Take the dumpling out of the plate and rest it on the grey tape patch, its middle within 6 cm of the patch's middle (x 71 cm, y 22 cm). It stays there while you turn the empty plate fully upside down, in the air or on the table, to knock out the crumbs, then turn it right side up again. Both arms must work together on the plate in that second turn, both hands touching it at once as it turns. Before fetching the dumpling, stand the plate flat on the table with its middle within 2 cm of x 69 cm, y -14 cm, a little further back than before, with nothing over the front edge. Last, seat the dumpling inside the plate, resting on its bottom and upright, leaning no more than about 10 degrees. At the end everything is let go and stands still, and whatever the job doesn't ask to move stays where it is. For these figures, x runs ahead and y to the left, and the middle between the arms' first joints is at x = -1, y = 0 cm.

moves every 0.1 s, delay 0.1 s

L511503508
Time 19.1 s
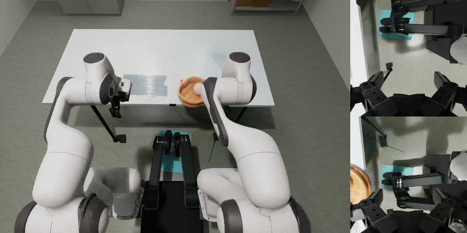C561 R558697371502600500500500400085e559636251 L436698370502600499498499400085e433637251

L521506516500499500500
L530509522500496499500
L529509523500494499500
L527507521500494499500
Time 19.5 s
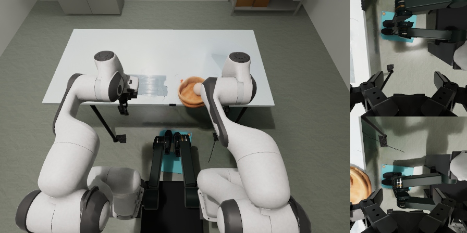C561 R558697371502600500500500400085e559636251 L444700376503600499501499400085e434634257

L528508520500492499500
L530509522501490498500
L528509522501489498500
L528508521501487498500
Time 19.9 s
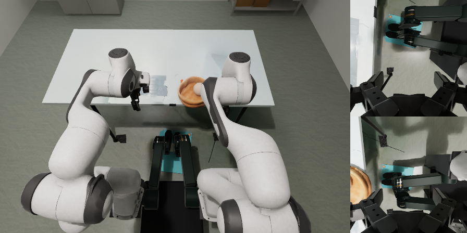C561 R558697371502600500500500400085e559636251 L456704385504600501514500401085e436631265

L529508521501485498500
L522507517501488498500
L522508517501488498500
L523508519501486498500
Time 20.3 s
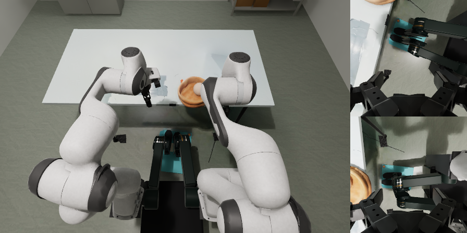C561 R558697371502600500500500400085e559636251 L467707392507600504532501405085e438629273

L523508517501489498500
L523509517500489498500
L523507520501486497500
L522507517501488498500
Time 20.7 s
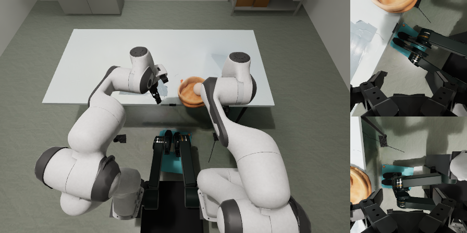C561 R558697371502600500500500400085e559636251 L476710399509599507549501413085e440628280

L524509517501488498500
L522508518501486498500
L521507517501489499500
L522510518500489499500
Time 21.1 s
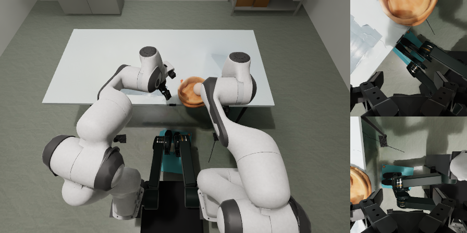C561 R558697371502600500500500400085e559636251 L486713406511599510564501423085e441628288

L523509520501486498500
L521508518501488498500
L522510517501488499500
L522509519501486499500
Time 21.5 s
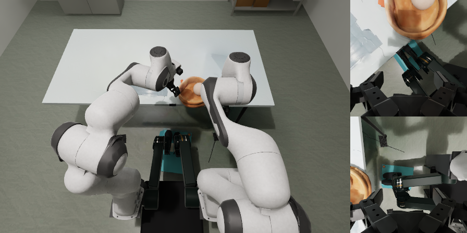C561 R558697371502600500500500400085e559636251 L495717412511599513577499436085e443629297

L521508517501489499500
L523510517501488498500
L522510519501485498500
L522509517501489499500
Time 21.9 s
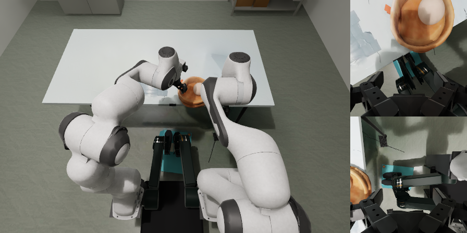C561 R558697371502600500500500400085e559636251 L504721419511598517588498452085e444630306

L523511518501489498500
L522510520501486498500
L522510517501488499500
L524512517500490499500
